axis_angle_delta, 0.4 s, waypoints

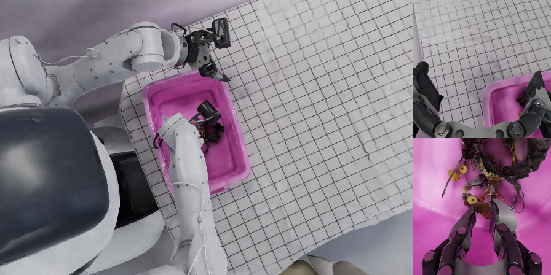R 303 69 53, 10 5 -99, 45 -89 0, 19. L 459 242 245, 80 -12 -59, -15 -99 0, 121. Camera 294 -64 1237, 5 11 -99, 96 -29 2

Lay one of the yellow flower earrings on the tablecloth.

right position: 0.7 -1.1 15.7; rotation: 0.00 0.00 1.00 12.9; gripper: 0.0
